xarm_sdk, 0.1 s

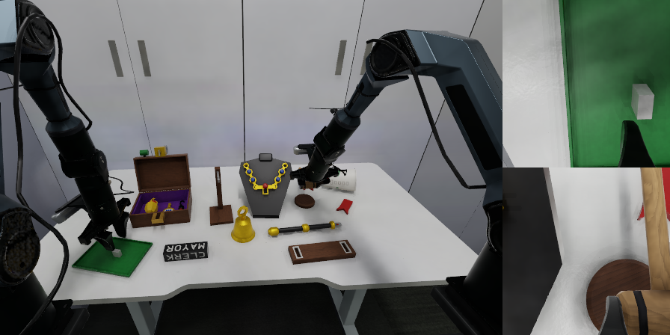R 466 -195 81, 51 -1 -86, 2 -100 3, 48. L 276 353 57, 0 0 -100, 97 -25 0, 37. Camera -175 34 505, 87 -5 -48, -6 -100 0
right.set_servo_cartesian([466.2, -194.7, 81.1, 178.3, -30.3, 2.3])
right.set_gripper_position(408)
left.set_servo_cartesian([276.2, 352.5, 56.6, 179.8, 0.0, 75.4])
left.set_gripper_position(315)

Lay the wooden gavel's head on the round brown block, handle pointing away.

right.set_servo_cartesian([470.3, -192.8, 48.9, 180.2, -30.4, 0.3])
right.set_gripper_position(34)
left.set_servo_cartesian([276.2, 352.5, 56.6, 179.8, 0.0, 75.3])
left.set_gripper_position(321)
